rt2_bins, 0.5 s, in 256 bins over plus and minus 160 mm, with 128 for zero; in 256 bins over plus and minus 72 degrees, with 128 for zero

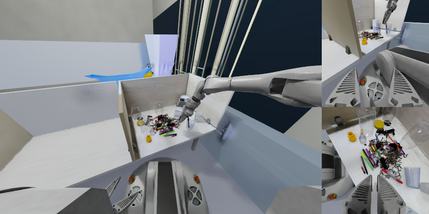R 458 -137 147, 18 29 -94, 98 -18 13, 17. L 51 202 51, 74 -42 -53, -50 -87 0, 119. Base. Camera -121 28 657, 84 0 -54, 0 -100 0

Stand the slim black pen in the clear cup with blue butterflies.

0 102 193 74 91 144 157 219 128 128 128 128 128 128 3 128 128 128
